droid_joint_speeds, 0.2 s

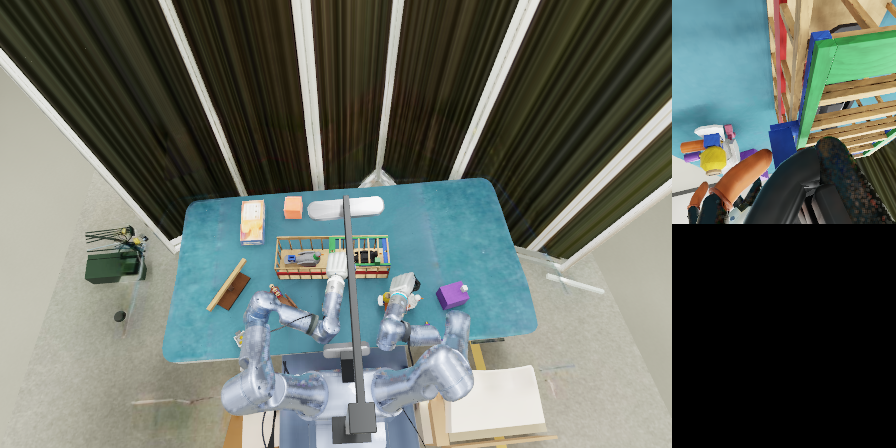R joints 36 -117 41 -122 -23 117 -129, 317 -236 100, -10 1 -100, 99 -9 -10, 65, tips -43 82 127, -59 136 143, -43 77 79, -57 76 66, -73 78 57. L joints -74 -112 -29 -96 17 89 56, 424 -48 132, 13 -66 -74, 98 -5 21, 20, tips 12 96 116, 35 120 140, 30 84 80, 44 81 69, 59 84 56. Camera -103 22 1354, 51 -1 -86, -6 -100 -2

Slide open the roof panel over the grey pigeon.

[-0.02, -0.05, 0.04, 0.11, 0.02, -0.04, 0.05, 0.29, 0.000, 0.000, 0.000, 0.000, 0.000, 0.000, 0.000, 0.000, 0.000, 0.000, 0.000, 0.000, 0.000, 0.000, 0.000, 0.00, 0.00, 0.03, 0.01, 0.02, -0.03, -0.02, 0.58, 0.010, -0.019, 0.029, 0.000, 0.048, 0.011, 0.000, 0.000, 0.000, 0.000, 0.000, 0.000, 0.000, 0.000, 0.000]
